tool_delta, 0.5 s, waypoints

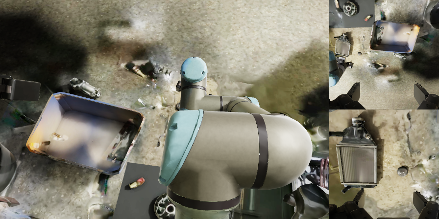R 119 975 534, 11 97 23, -89 -1 45, 80. L -254 406 246, 7 88 47, -99 -1 17, 88. Camera 1219, 0 89 45, 100 0 0

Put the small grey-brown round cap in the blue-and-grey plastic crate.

R485572659503505506499
